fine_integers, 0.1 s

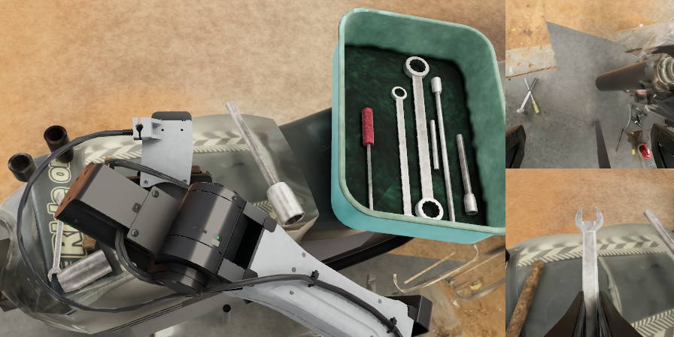R 330 -38 215, 76 -10 -64, -14 -99 -1, 12. L 280 358 168, 46 1 -89, -1 -100 -2, 98. Camera 60 -7 752, 42 -24 -88, -26 -96 13
32998,-3836,21466,27912,-1987,13063,1234,28042,35801,16829,-30410,235,-7387,9820

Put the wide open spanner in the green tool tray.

33189,-3771,21563,27870,-2002,13187,1,28045,35785,16836,-30418,219,-7395,9820
